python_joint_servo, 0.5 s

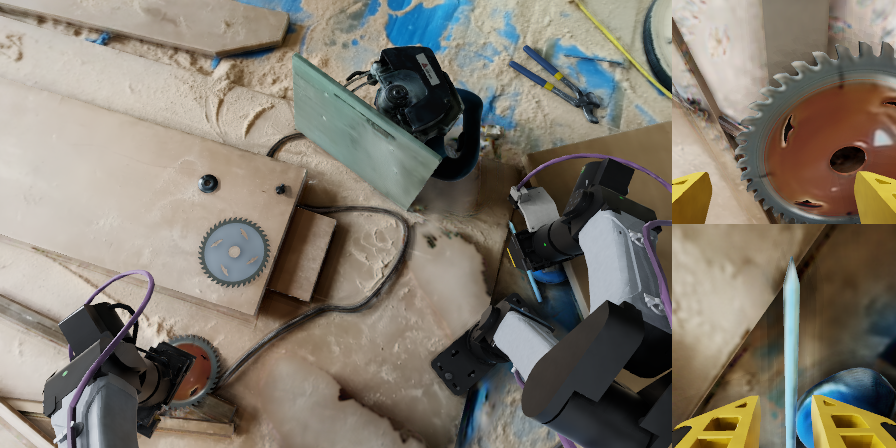R joints -67 71 35 -52 -2 -46, 73 -366 25, 4 -1 -100, -35 -94 0, 22. L joints 2 98 59 -55 -10 -26, 264 251 48, -8 18 -98, 47 -86 -20, 67. Camera 149 -9 770, 22 -16 -96, -61 -79 -1
right.servo_j([-1.163, 1.238, 0.604, -0.912, -0.033, -0.805])
right.gripper.move(0.022)
left.servo_j([0.041, 1.704, 1.028, -0.967, -0.181, -0.456])
left.gripper.move(0.067)

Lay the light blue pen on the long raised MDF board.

right.servo_j([-1.153, 1.261, 0.604, -0.881, -0.026, -0.791])
right.gripper.move(0.021)
left.servo_j([0.050, 1.701, 0.994, -0.915, -0.178, -0.446])
